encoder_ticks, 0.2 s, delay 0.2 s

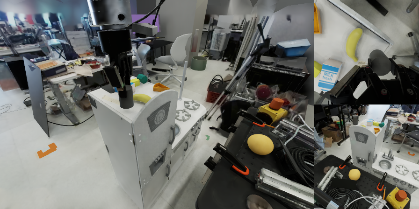R joints 17 36 10 -88 -6 120 -12, 626 291 185, -7 -1 -100, -64 77 4, 45. Camera 313 466 373, 58 -58 -57, -70 -71 1
2238,2459,2160,1050,1985,3408,1914,45

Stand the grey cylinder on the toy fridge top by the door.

2250,2501,2149,1077,1961,3418,1922,4
